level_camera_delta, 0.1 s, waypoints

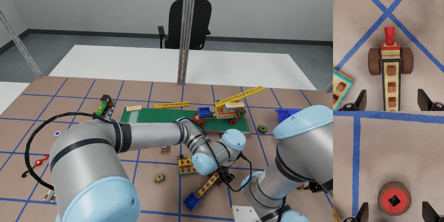R 676 850 315, 0 100 0, 1 0 -100, 72. L 236 803 320, -2 100 -4, 63 -2 -77, 72. Camera 897, 1 74 67, 100 -1 0

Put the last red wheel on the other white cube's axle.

R500527500500499500499 L500499500501500499499
